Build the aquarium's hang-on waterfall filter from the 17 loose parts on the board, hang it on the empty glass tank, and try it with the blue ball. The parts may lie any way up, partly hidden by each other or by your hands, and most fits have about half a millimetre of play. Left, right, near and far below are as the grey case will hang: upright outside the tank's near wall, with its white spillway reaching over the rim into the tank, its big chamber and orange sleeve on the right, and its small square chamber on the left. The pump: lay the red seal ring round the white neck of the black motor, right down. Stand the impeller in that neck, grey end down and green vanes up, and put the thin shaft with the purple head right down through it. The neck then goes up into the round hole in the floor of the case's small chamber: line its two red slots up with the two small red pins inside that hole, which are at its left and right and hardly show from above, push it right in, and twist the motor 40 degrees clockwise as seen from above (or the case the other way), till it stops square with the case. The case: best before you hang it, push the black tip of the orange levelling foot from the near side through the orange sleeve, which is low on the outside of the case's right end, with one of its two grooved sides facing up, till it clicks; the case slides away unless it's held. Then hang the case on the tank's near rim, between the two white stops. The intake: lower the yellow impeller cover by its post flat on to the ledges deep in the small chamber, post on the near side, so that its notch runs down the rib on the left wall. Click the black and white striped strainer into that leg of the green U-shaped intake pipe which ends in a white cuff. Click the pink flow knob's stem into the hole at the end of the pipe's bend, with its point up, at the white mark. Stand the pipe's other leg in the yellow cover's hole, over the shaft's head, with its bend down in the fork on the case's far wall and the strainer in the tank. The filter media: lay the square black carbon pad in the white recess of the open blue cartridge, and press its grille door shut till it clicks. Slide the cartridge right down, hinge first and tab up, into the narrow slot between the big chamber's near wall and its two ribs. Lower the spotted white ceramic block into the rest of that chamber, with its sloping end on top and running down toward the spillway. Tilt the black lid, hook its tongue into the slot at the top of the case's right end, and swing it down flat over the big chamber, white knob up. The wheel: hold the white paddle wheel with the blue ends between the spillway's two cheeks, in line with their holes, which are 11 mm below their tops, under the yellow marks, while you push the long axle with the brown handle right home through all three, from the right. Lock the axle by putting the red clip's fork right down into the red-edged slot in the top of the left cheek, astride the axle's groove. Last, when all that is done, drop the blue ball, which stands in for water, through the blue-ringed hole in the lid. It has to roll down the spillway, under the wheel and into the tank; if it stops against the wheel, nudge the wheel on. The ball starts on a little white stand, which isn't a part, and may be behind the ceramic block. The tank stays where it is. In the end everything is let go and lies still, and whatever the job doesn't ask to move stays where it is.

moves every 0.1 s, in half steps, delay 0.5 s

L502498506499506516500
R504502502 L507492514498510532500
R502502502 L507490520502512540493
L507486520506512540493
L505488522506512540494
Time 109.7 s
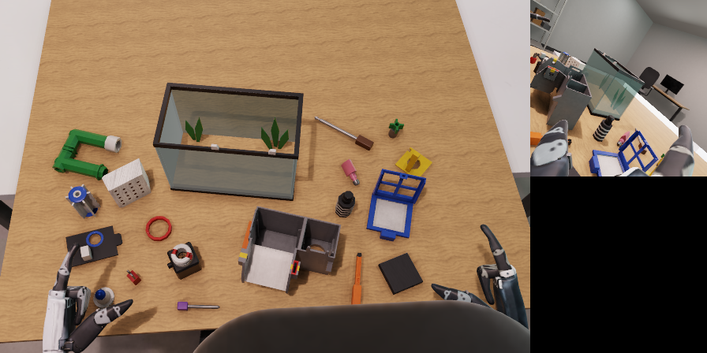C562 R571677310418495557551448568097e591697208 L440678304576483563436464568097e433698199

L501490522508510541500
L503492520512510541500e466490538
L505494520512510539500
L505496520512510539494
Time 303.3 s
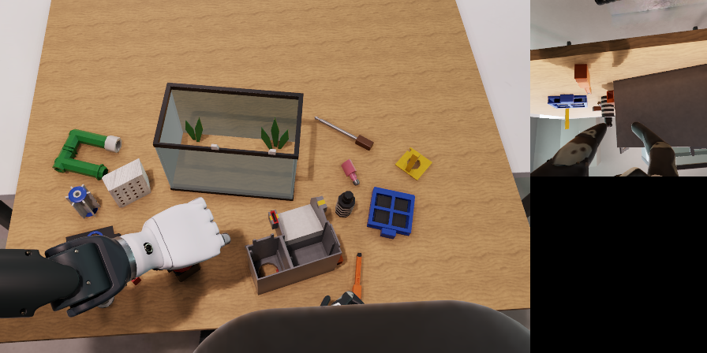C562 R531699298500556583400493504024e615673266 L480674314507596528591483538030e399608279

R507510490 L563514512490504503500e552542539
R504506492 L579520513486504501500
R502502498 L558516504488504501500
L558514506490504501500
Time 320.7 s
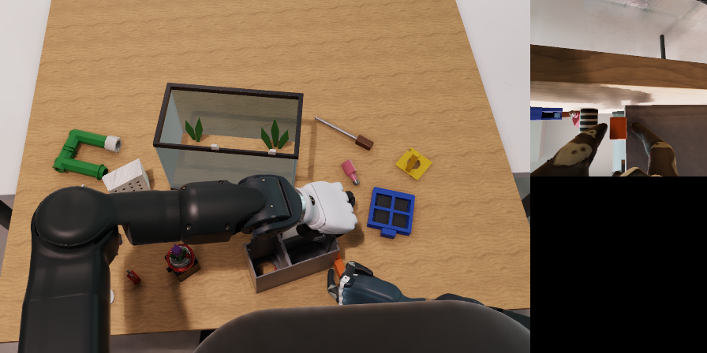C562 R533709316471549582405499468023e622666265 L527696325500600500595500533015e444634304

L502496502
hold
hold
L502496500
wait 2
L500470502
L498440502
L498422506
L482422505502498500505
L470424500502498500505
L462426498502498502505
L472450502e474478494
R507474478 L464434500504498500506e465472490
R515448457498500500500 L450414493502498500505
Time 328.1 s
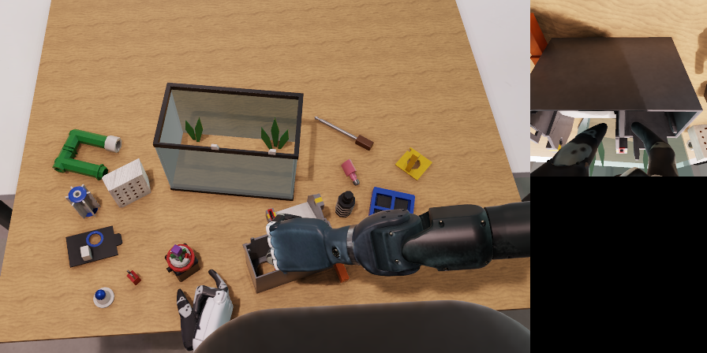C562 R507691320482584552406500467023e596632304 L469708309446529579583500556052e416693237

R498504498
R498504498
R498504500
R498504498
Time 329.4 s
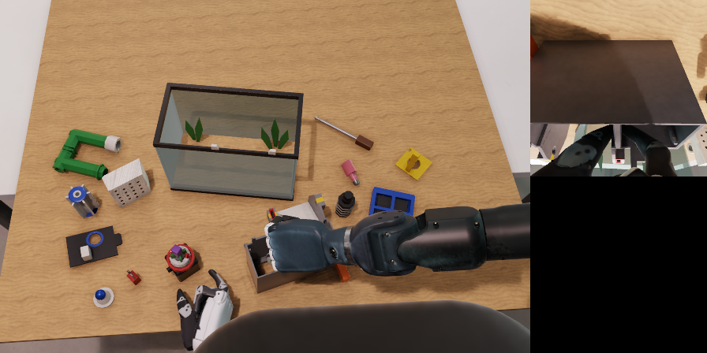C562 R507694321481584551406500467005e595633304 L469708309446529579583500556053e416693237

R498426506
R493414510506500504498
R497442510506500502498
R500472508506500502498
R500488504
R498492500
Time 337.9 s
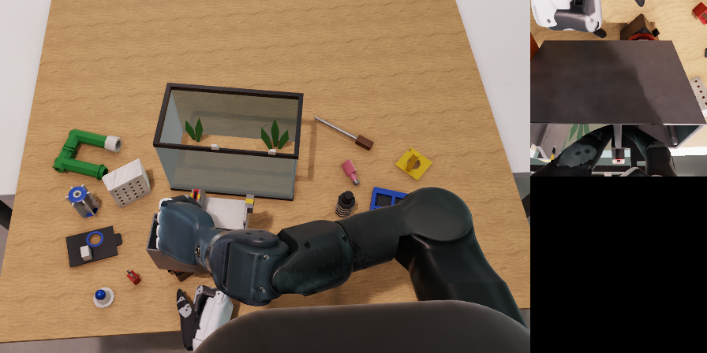C562 R471676320505584554401500510006e551644309 L469708309446529579583500556053e416693237

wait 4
R500500498
R500502496
R500502496502500500498
R500504496
R500506498e498520494
R502508500e498522494
R502512498
R502512500
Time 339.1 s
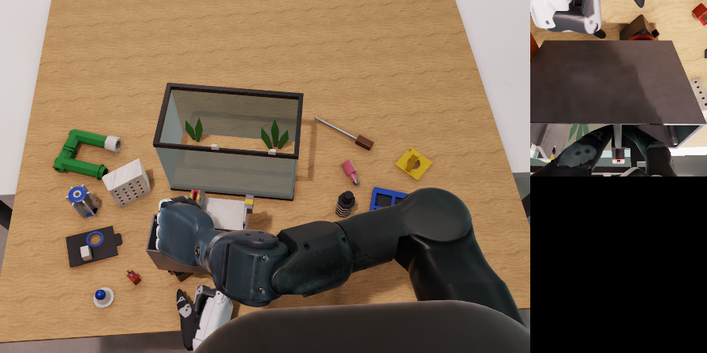C562 R471677320505583555400500509006e551645309 L469708309446529579583500556053e416693237

R502510502
R502510500
R502512500
R500514500
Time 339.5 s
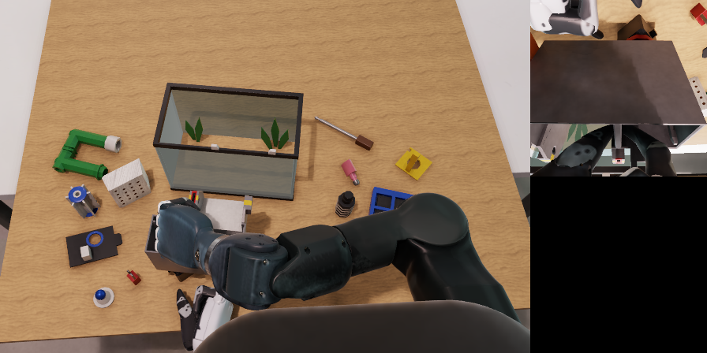C562 R471677320504583555400499509006e551647308 L469708309446529579583500556053e416693237

R502514500e500522492
R500512500e500524492
R502510500
R502508498
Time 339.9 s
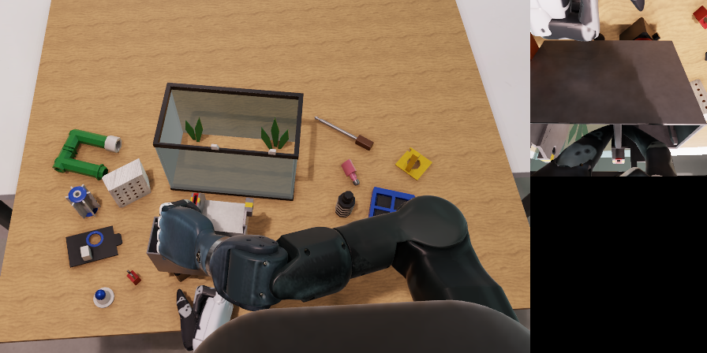C562 R471679320505583555400499510006e551648307 L469708309446529579583500556053e416693237

R502508498
R502506498
R502504498
R502504498
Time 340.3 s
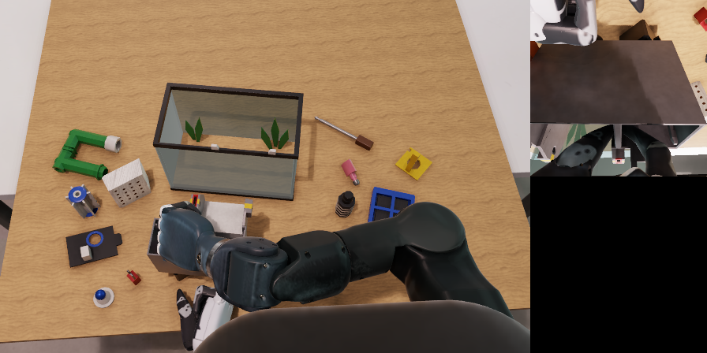C562 R470680320504583556400499509006e551651307 L469708309446529579583500556053e416693237

R502504500
R502504500
R502504498
R502506498
R502506498
R502504498
R502504498
R502504500
R502504500
R502504498
R502504498
R502506498
R502506498
R502504498
R502504498
R502504500
R502506498
R502506498
R502504498
R502504498
R502504500
R502506500
R502506498
R502504498
R502506498
R502510496
R502512496
R502514496
R502512496
R500500500500500500498
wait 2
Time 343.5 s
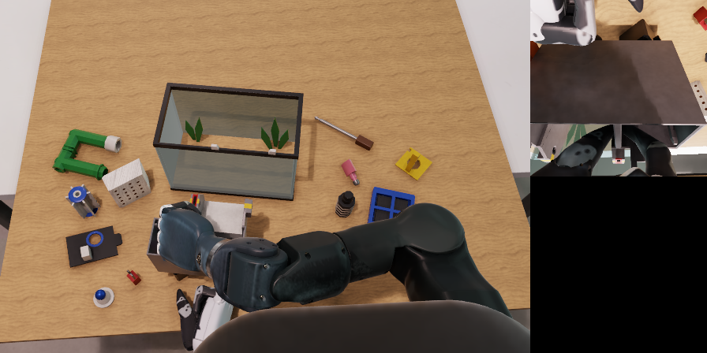C562 R470680320504583556400498509006e551651306 L469708309446529579583500556054e416693237

R502504500
R502504500
R500504498
R502504500
R500504500
hold
L496502504502500502500
L491502509
L491502511504502502500
L489500511
L489500513506502504500e494498494
L489500513506502502500e494498494
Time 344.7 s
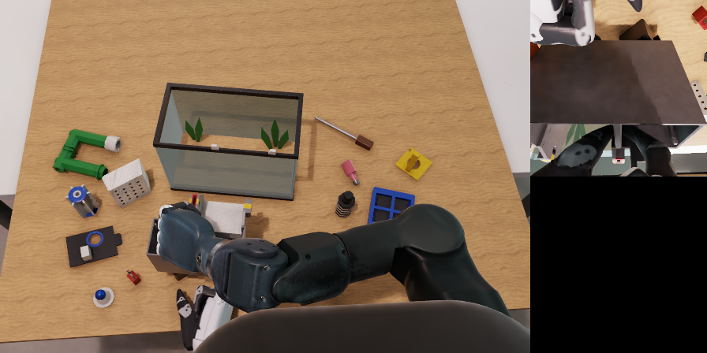C562 R470680320504582556400498509006e551652306 L469708309446528579583500556054e416693237

L487506511
L490506505502500502500
L492504507
L491504509504502502500
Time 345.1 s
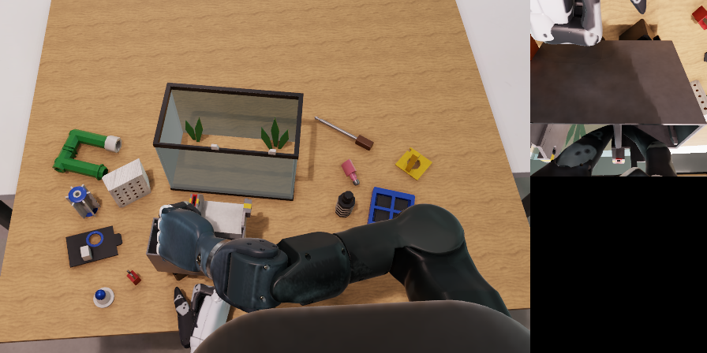C562 R470680320504582556400498509006e551652306 L468709311446526580583500555054e415692237

L489504511504502504500
L491502509
L493500510504502502500
L493500512506504500500
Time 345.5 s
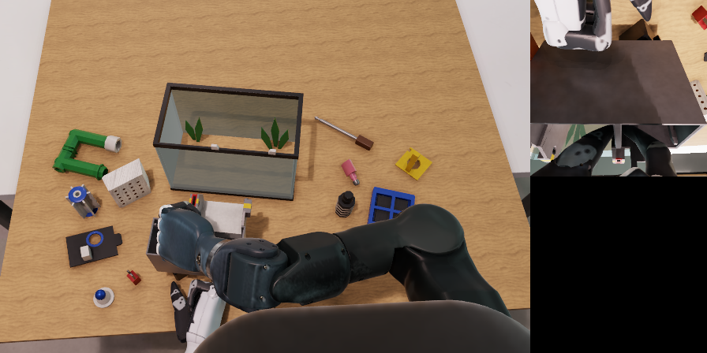C562 R470681320504582556400498509006e551652306 L466709313446524581583500555054e414691237

L487502513506502502500
L491500509
L496496506e493492514
L500496504e495494514
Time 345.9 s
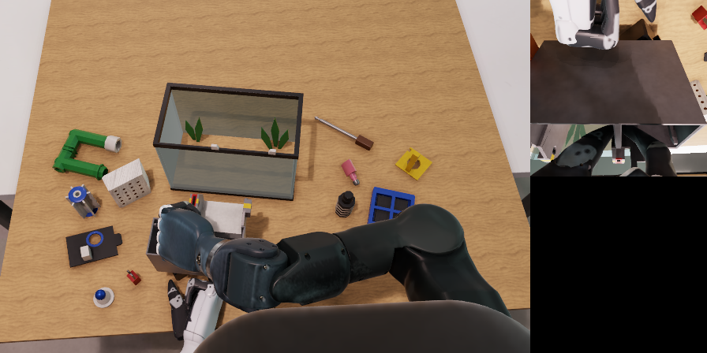C562 R470681320504582556400498509006e551652306 L465711314447523582584501555054e413691237

L500496504
hold
L498498502500500502460
L498500502500500502460
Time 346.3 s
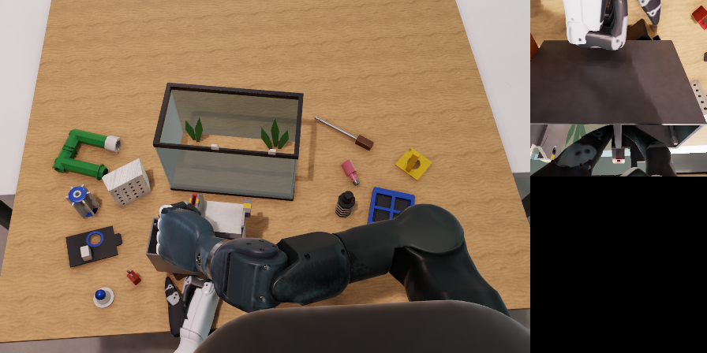C562 R470680320504582556400498509006e551652306 L463711315447520583584500554054e412690237

L498500502500500500460
L498500502500500500460
L498500500500500500460
hold
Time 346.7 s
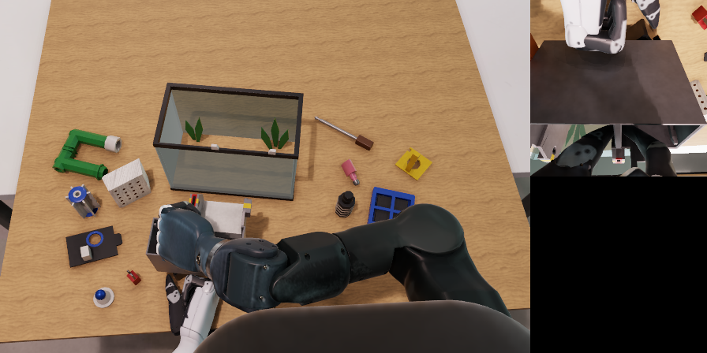C562 R470681320504582557400498509006e551652306 L463711316448520583585500553049e411689239

hold
hold
hold
R502498502500492500497
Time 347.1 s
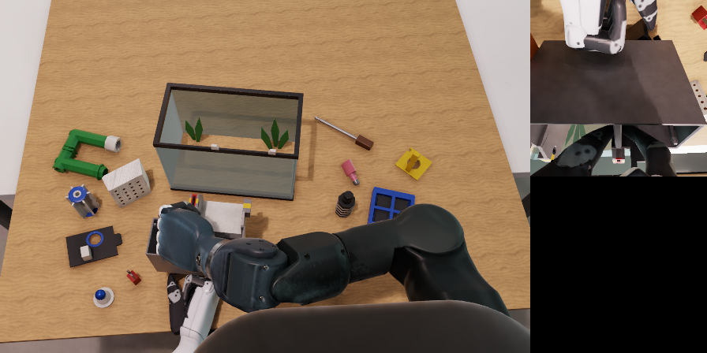C562 R470681320504582557400498509006e551651306 L463711316448520583585500553045e411689239

R502498506500482500497
R502498508500478500497
R503498510502480498497
R504498508500480498497
R504498508500480500497
R503498510500480500497
R503500510500480500497
R502500508502480498497
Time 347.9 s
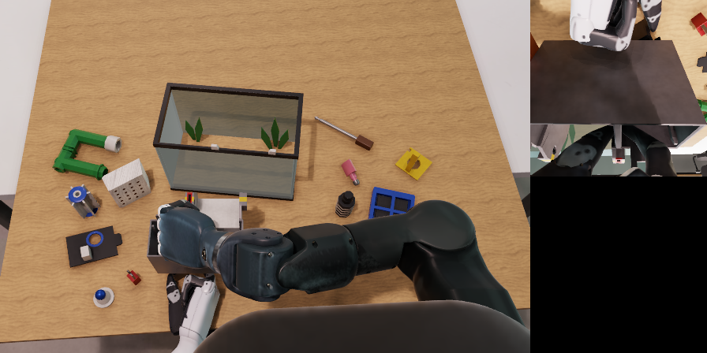C562 R469680321497582557400498497006e554650307 L463711316448520583585500553045e411689239

R502498508502480498497
R502500508500480498497e513454513
R502500508500480498497e513444513
R501496510502478498497
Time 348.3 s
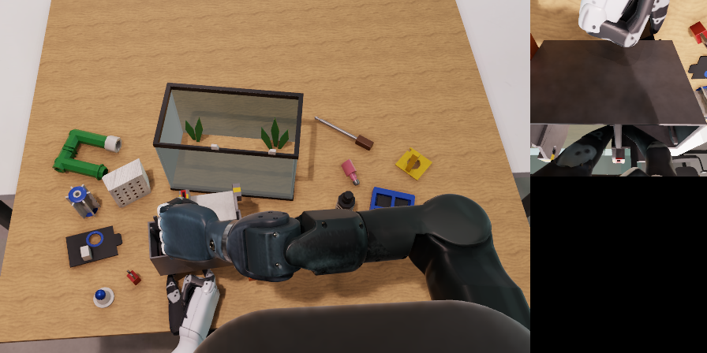C562 R469681322488582556402498482006e558647308 L463711316448520583585500553045e411689239

R502498508502478498497
R500500506502480498497
R498500504502478498497e496448508
R498500502502480498497e492442507
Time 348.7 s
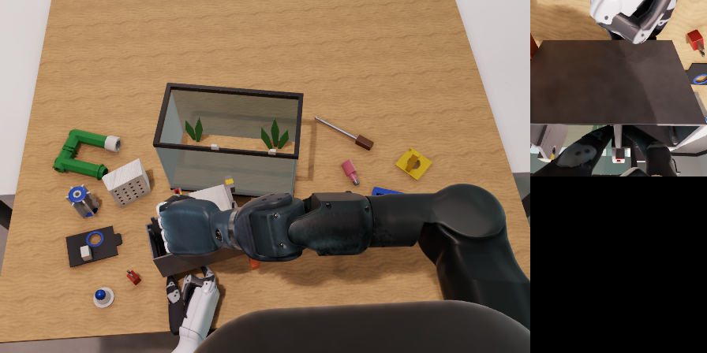C562 R468681323480582553405497468006e561642310 L463711316448520583585500553045e411689239

R500498506504484496497
R500498504502488496497
R500500502500488498497
R500502500500488498497e488458501
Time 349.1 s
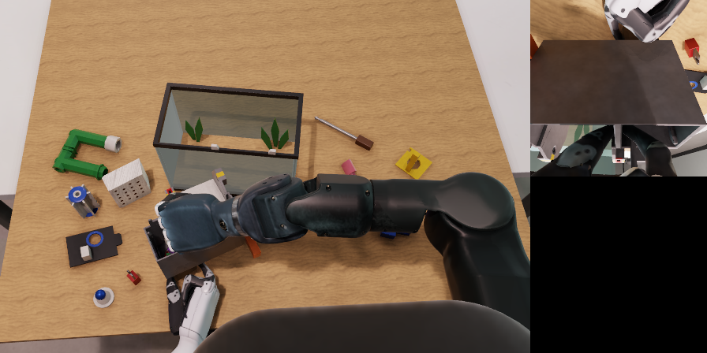C562 R467681324472582550411497454006e561637311 L463711316448520583585500553045e411689239

R500504500500488498497e484450501
R500498504504488496497
R500498502504488496497
R500500500502492498497
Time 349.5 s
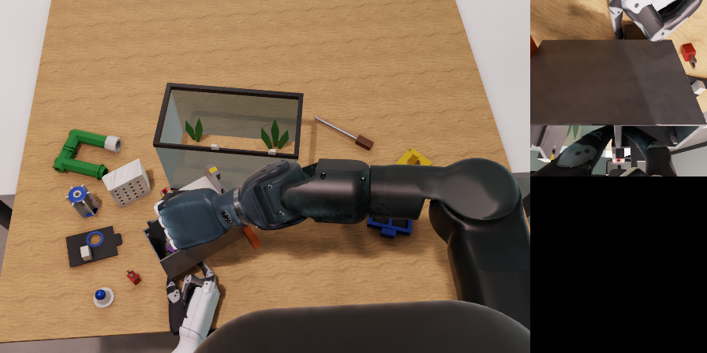C562 R467681325467582547416498445006e560629312 L463711316448520583585500553045e411689239

Re492484500
R502504498e494484500
hold
hold
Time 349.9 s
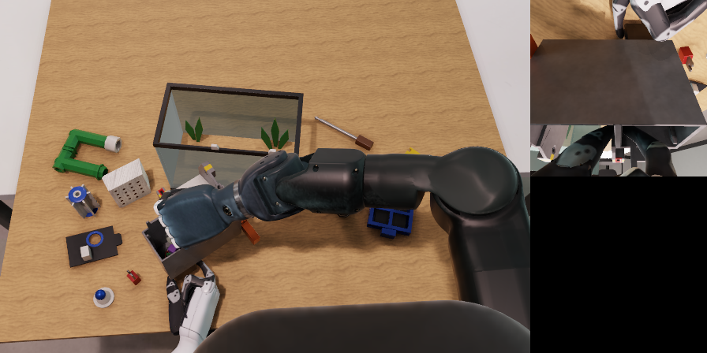C562 R466681325464582544421497439006e558623312 L463711316448520583585500553045e411689239

hold
L500500500500500500518
L500500500500500500518
L500500500500500500514
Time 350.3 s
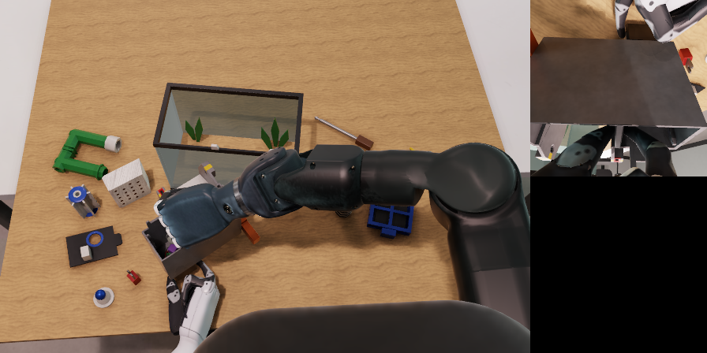C562 R466681325463582543422498437006e557621312 L463711316448520583585500553045e411689239

L500500500500500500505
hold
hold
hold
hold
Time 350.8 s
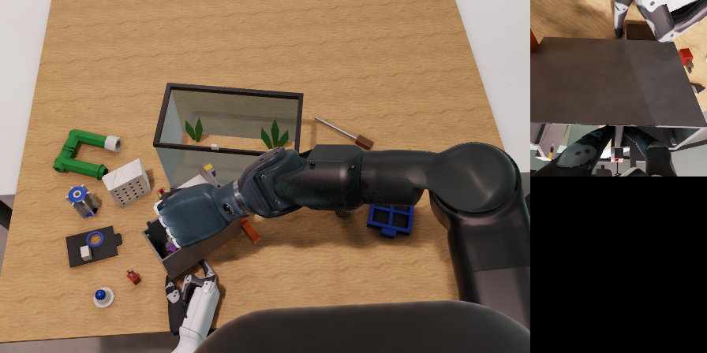C562 R466681325463582543422498437006e557621312 L463711316448520583585500553052e411689239

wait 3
L511496487
L520492471
R502486500500504500497e494464498 L524490463
R504476500500506500497e494450498 L522494465
R504476500 L513496477
R498470500500506500497 L507500486
R496468500500512502497 L500500494
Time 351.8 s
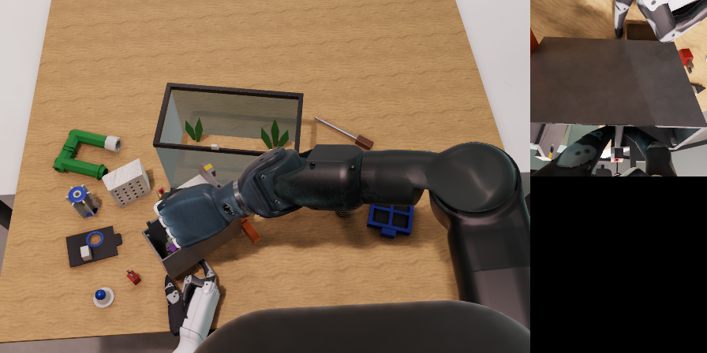C562 R466681325463582544422498437006e557620312 L464710315447519583585500553053e411689238

R494462500502510506497e496456494
R490460497500508508497e496454494
R488454501502506506497
R486452501502508508497
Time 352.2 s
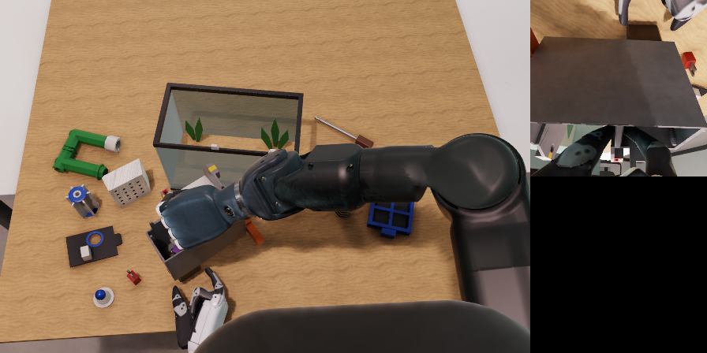C562 R468680325467583544420501440006e556615312 L467709310448519583585500553053e413691236

R490460503502508508497
R490468501502504508497
R488474501502502508497e498482496
R488476503500502508497e498484498
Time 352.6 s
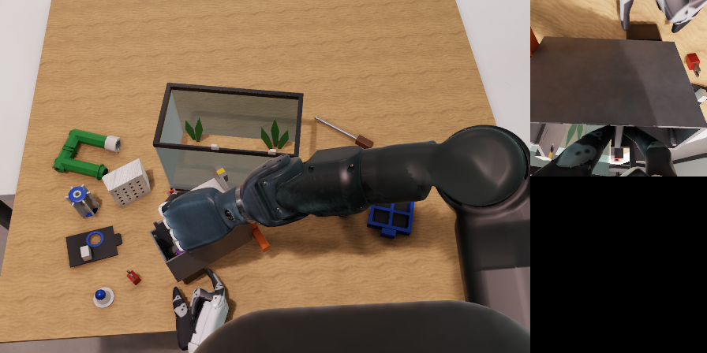C562 R469679324472584546416502445006e555610311 L467709310448520583585500553053e413691236

R486474501500500506497
R484474499500500508497
R486478499502498508497
R486480499500498506497
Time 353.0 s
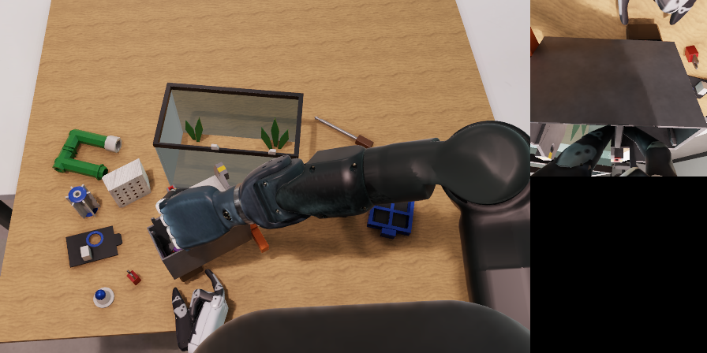C562 R470676324473584548414502448006e556608311 L467709309448519583585500553053e413691236

R486480499500500506497
R486480501500500506497
R486478499500500508497
R486478499500500508497
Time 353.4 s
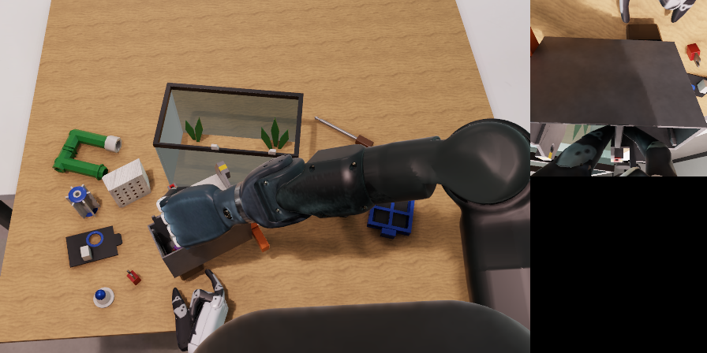C562 R470676324474584548414502449006e555607311 L467709309448519583585500553053e413691236

R486478499500500508497
R486478501500500508497
R486478501500500508497
R492484502
R492484502
R492486502
R492486502
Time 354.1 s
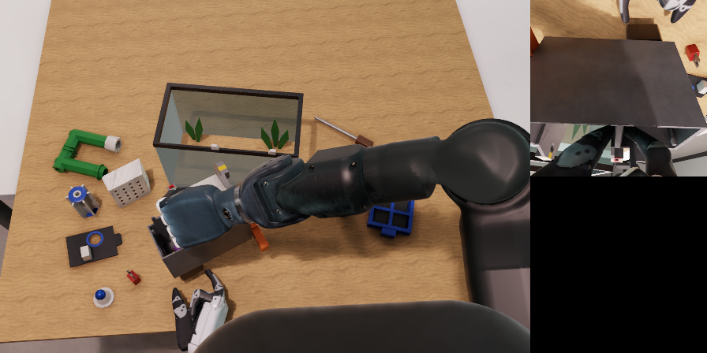C562 R469676324473584548414502448006e555607311 L467709309448519583585500553053e413691236

R492486502
R492486502
R492486502
R492486502
R494488502
R498492502
R500496502
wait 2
